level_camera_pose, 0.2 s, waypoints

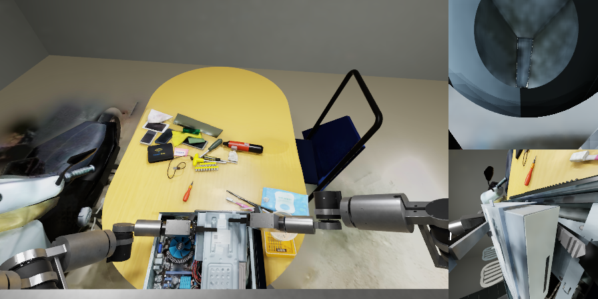R 42 737 284, -87 44 21, 48 85 20, 78. L -47 738 256, 98 17 2, 17 -95 -26, 48. Base. Camera 866, -1 77 64, 100 1 0
R511684321413544521548585520078 L488685314598517502517405474048 B500500500

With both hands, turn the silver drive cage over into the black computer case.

L488685314598517502517405473004
